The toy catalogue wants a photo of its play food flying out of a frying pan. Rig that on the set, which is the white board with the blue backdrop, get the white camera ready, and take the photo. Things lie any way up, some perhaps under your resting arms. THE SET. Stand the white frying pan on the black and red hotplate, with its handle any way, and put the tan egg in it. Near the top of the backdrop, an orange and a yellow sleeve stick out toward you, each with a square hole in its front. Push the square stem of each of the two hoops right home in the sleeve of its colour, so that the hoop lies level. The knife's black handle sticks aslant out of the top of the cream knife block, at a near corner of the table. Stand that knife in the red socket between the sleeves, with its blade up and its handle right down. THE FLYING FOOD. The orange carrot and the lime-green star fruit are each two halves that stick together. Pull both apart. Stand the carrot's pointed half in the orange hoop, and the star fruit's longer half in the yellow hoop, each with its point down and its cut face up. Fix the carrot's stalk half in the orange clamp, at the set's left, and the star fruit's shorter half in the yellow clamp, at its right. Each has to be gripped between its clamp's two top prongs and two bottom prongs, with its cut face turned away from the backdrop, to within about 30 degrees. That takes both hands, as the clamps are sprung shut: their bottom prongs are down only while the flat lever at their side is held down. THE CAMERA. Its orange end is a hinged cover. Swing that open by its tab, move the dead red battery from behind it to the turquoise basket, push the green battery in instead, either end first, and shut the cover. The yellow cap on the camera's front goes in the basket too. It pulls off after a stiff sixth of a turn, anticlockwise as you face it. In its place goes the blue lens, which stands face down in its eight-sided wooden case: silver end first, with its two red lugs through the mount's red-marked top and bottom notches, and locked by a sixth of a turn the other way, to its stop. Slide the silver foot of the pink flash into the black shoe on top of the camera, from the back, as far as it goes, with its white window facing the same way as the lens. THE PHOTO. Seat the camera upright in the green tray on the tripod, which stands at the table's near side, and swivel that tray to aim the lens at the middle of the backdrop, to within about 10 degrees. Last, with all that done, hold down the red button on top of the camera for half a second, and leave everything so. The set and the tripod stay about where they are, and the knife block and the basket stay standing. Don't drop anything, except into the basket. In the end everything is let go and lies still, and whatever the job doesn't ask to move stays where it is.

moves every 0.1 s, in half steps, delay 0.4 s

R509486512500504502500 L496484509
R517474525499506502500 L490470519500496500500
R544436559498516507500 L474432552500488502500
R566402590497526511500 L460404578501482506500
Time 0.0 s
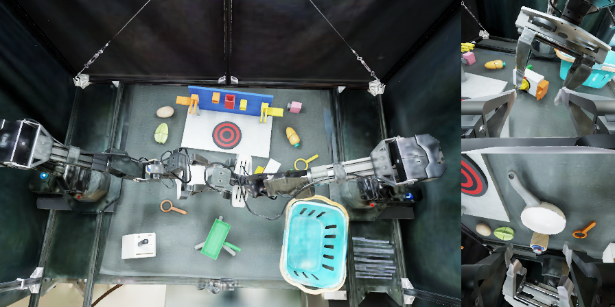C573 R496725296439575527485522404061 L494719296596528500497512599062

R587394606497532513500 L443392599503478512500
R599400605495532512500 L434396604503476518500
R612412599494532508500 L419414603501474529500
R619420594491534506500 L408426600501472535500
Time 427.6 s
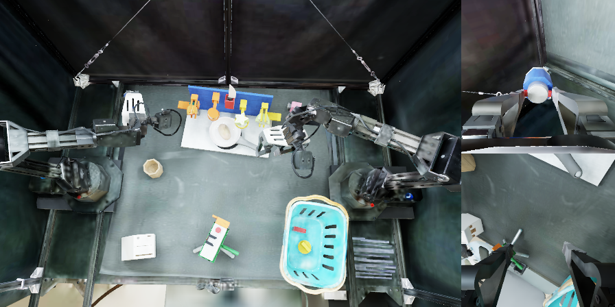C573 R531710308459587471587546517061 L423714361471554579531427561037

R458510488427548488500 L599468477539560562490
R457510486425548488500 L609478458541560562490
R460510488425548490500 L613482442540560560490
R461514485425546488500 L615492423543562557490
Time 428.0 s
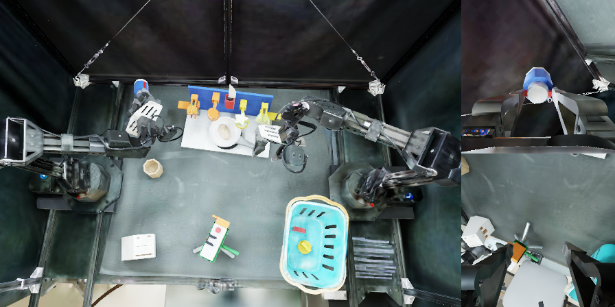C573 R527712306457578454590540484061 L436708364486527595576441528037

R462514487424548486500 L615498409545564555490
R462514487424548486500 L608508390546564552490
R462514487425548488500 L603516377546564550490
R463514491425550488500 L591524363547562546490
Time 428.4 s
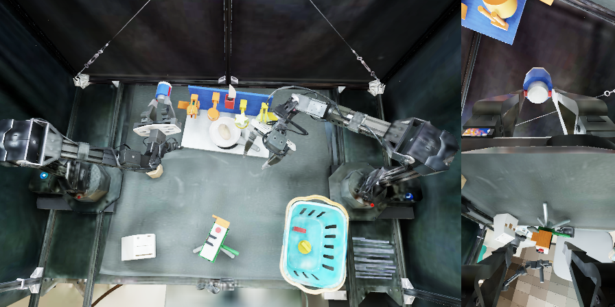C573 R520714304446556438582517445061 L455706355517506598596474485037

R463514491424550486500 L579530356546562542490
R465512490431544487500 L560532361542556535490
R467514486435540490500 L545534369539552531490
R472512487444536492500 L530532383535546524490
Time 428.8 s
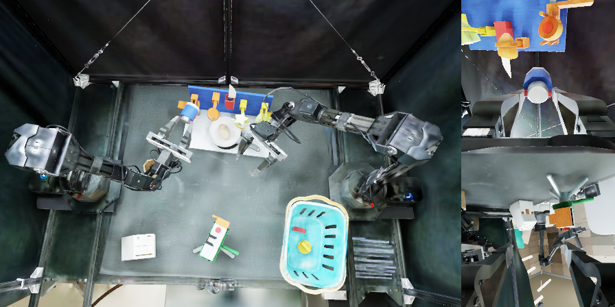C573 R513717302431532435562480424061 L474710336553493585584514448037

R476512487448532491500 L520530394530540519490
R479510489457526492500 L510526409526534514490
R483510490461524493500 L504522418522530513490
R487508491470520495500 L500516434517524508490
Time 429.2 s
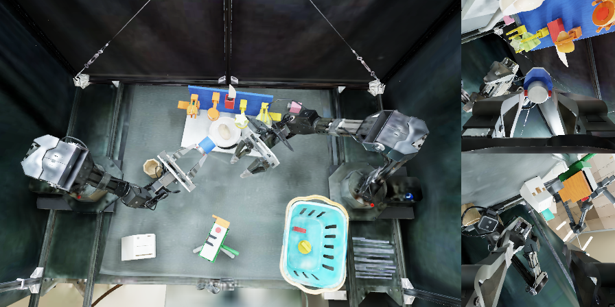C573 R507719301416513447538445426061 L484718313579491561558544432037

R492508492476516496500 L499514447514520507490
R494508493484510496500 L498508461512514505490
R498508492489506497500 L497500474509510502490
R500504494 L497496486506506499490
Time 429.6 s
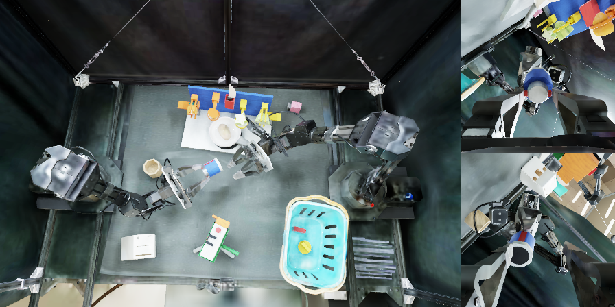C573 R503720300409505459524426437061 L486723299589492545540557429037

R502504493 L496496493
R504504493 L497492495
R504504493 L495492495
R504504493 L497492495
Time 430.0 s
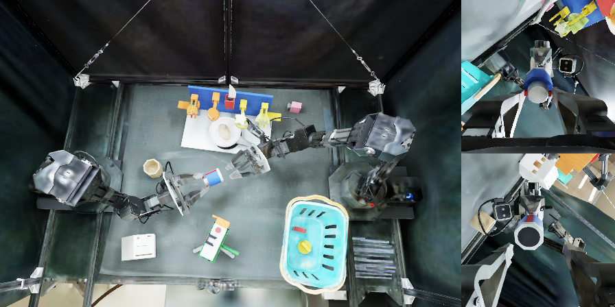C573 R502721300407504463520421442061 L486725294592493538534561429037

R504504491 L495492497
R504504493 L495492497
R504502493 L497490495
R502502493 L495490497
R502502493 L497490495
R503500495 L497490495
L495490497
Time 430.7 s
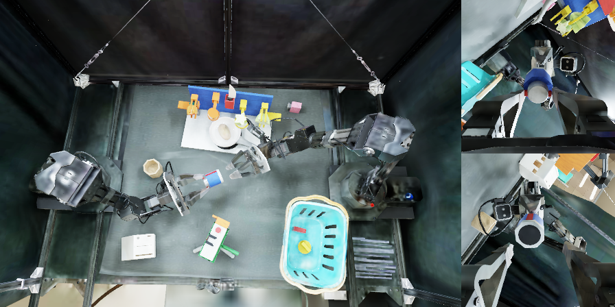C573 R502721300407504464519420443061 L486726294592493538534562429037

R501500496 L495492497
L497490497
L497490495
R501500496 L495492497
R501500496 L495492497
L497490495
L497490495
L495492497
L495492497
L497490495
L497490495
L495492497
L495492497
L495492497
R496502499 L495492497
R491508498502498501500 L497490495
R481514497 L497490495
R470512497 L497492497
R466508494 L497492497
R463504493 L497492497
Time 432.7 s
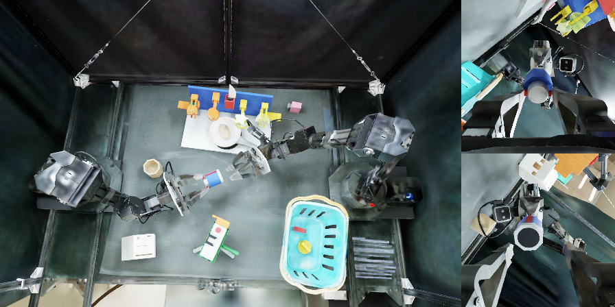C573 R502722298407504462520421442061 L486725294592493538534562429037

R461500493 L498492499
R461500491 L497492497
R463500493 L498492499
R468498496 L498492499
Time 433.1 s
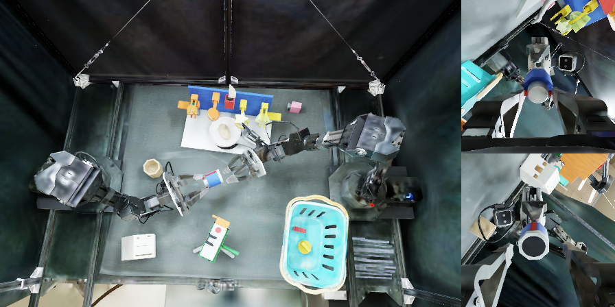C573 R498724297408504462520421442061 L486725293592493538534562429037

R475500500 L497492497
R480496503 L497492497
R486496503 L497492497
R491496504 L497494497
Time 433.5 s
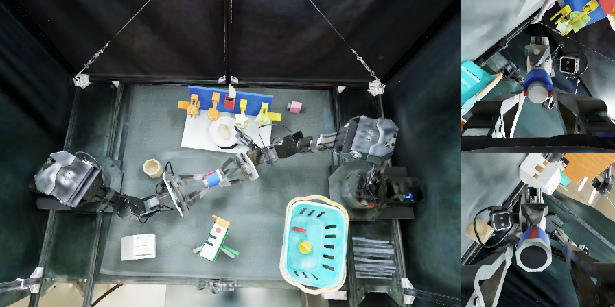C573 R492725294408504462520421442061 L486725293592493538534562429037

R493496504 L498494499
R493498504 L500496500
R493496506 L500496502
R495496505
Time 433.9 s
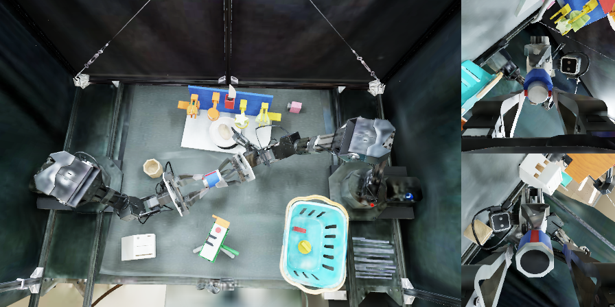C573 R491725294408504462520422441061 L486725293592492537534562429037

R495496503
R497498503
R497496505
R497498505
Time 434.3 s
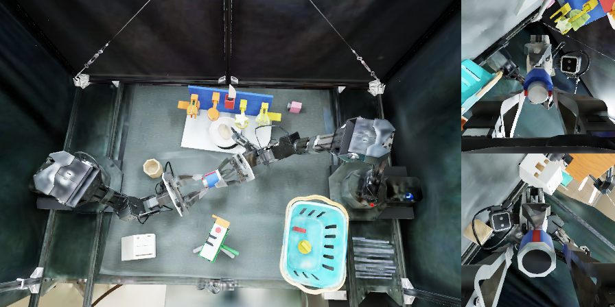C573 R490725294408504462520421442061 L486725293592492537534562429037

R495498503
R497498505
R497498503
R497498505
R497496503
R497496503
R497496505
R497496505
R497496503
R497496503
R497496503
R497498505
R499498502
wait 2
R499500502500502502460
R499498502500502502460
R499500502502500500460
R500500500500500500460
R498500500500500500460
